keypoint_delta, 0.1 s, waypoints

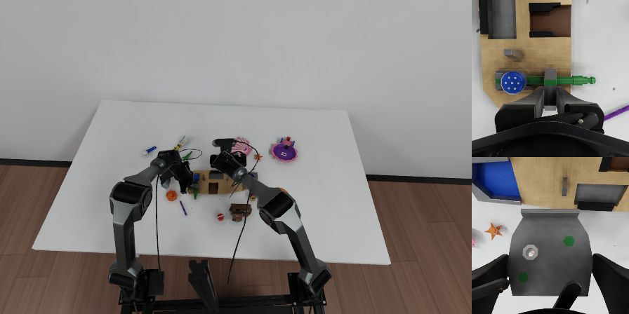R -3 928 628, 8 81 58, -100 10 1, 95. L -170 1009 550, 25 97 3, 2 2 -100, 14. Camera 1053, 2 82 57, 100 -3 0

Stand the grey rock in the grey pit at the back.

R500499501459505498541497497 L516502494499500475501500517
